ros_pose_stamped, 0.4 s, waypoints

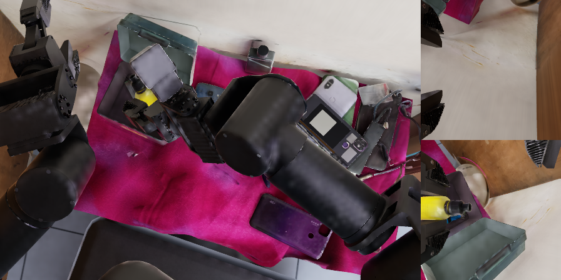R 375 191 142, 24 56 -79, 85 -52 -11, 33. L 417 339 262, 68 31 -67, 51 45 73, 62. Camera 200 9 1060, 14 5 -99, 32 -95 0
right_pose: {position: {x: 0.3752, y: 0.1912, z: 0.1425}, orientation: {x: -0.834, y: -0.448, z: -0.253, w: 0.201}}
right_gripper: {position: 0.0333}
left_pose: {position: {x: 0.4173, y: 0.3389, z: 0.2616}, orientation: {x: 0.416, y: 0.812, z: 0.319, w: 0.256}}
left_gripper: {position: 0.0617}

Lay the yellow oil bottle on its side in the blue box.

right_pose: {position: {x: 0.3789, y: 0.1987, z: 0.1022}, orientation: {x: -0.835, y: -0.450, z: -0.246, w: 0.198}}
right_gripper: {position: 0.0000}
left_pose: {position: {x: 0.4177, y: 0.3384, z: 0.2612}, orientation: {x: 0.417, y: 0.812, z: 0.319, w: 0.256}}
left_gripper: {position: 0.0618}
